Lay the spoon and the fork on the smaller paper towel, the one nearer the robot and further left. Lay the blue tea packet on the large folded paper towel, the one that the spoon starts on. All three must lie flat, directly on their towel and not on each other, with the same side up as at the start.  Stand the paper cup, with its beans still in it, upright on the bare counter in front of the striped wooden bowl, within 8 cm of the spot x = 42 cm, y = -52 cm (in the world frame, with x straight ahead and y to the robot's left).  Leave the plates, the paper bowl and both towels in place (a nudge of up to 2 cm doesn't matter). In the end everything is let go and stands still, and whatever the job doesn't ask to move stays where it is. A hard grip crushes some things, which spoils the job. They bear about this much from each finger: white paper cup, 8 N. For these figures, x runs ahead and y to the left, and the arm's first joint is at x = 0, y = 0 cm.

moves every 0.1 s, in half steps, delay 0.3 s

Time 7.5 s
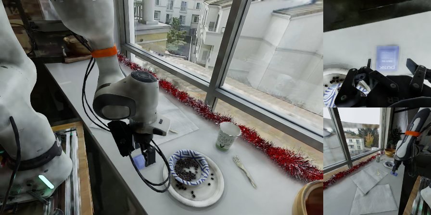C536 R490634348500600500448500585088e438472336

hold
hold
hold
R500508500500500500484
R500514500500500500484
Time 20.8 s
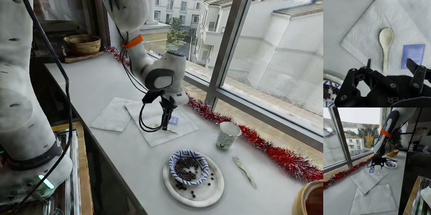C536 R514633394500600500526500596088e449481355

R500526494
R501528496
R501526496
R501520498
R502514499
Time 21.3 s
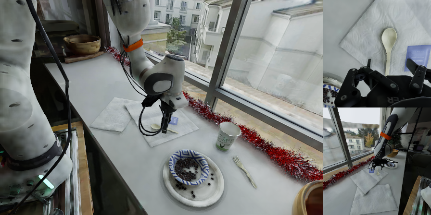C536 R514637393500600500526500596088e451483356

R502508499
R504506501
R504504501
R504504501
hold
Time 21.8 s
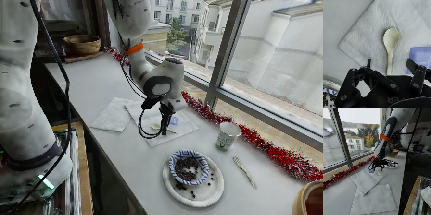C536 R514638393500600500525500597088e452484357

hold
hold
hold
hold
hold
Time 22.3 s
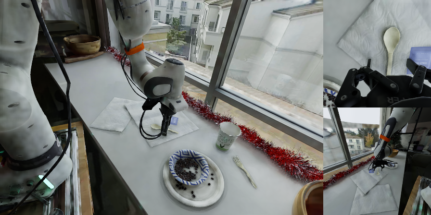C536 R514639393500600500524500597088e453484357

R498498499500502500460
R498498499500502500460
R498498499500502500460
R498498499500502500460
R498498499500502500460
R498498499500500500460
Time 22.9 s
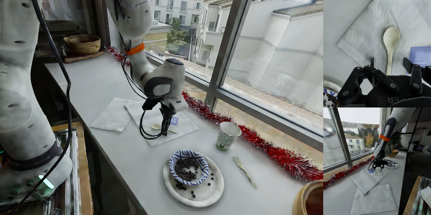C536 R514639393500600500525500597059e453484357

R498498499500500500460
R498498499500500500467
R498500499500500500477
R498500499500500500487
R498500499500500500490
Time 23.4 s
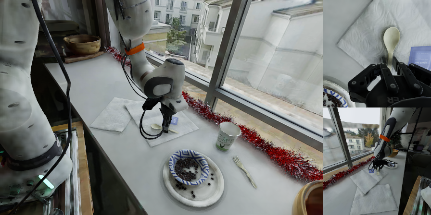C536 R515639393500600501525499597013e453484357

R498500499500500500490
R498500499500500500490
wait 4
R498488499
R498476499
R498454499
R500432500
R498424499
R497422497
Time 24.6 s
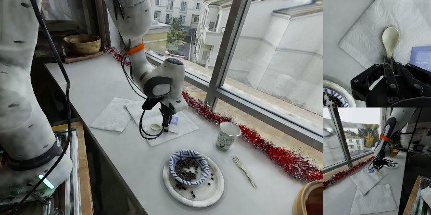C536 R514637393501600501525499597010e451482355

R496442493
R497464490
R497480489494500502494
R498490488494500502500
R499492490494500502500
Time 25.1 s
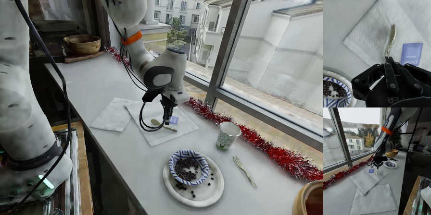C536 R514627394501600503525497597000e446479352

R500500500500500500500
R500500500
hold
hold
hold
